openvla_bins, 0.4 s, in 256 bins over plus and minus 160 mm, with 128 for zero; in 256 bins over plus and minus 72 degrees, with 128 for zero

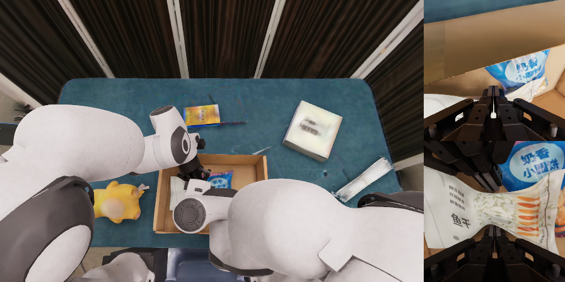R -49 238 802, -1 25 97, 98 17 -4, 1. L -42 163 825, 30 76 58, 92 -8 -38, 1. Camera 874, 0 -36 -93

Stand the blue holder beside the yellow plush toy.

128 128 127 128 128 128 1 128 128 128 128 128 128 0
